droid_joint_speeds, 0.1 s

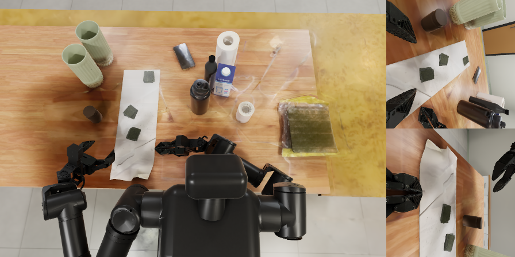R joints -18 -15 59 -99 -6 23 33, 279 232 10, 1 91 -42, 100 -1 1, 0. L joints 56 22 61 -138 33 37 -48, 269 435 139, 74 -31 -60, -38 -93 2, 95. Camera 6 41 1210, 30 1 -95, 2 -100 -1

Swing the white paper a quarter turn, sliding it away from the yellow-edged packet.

[-0.17, -0.04, 0.18, 0.03, -0.18, -0.01, -0.15, 1.00, 0.00, 0.00, 0.00, 0.00, 0.00, 0.00, 0.00, 0.00]
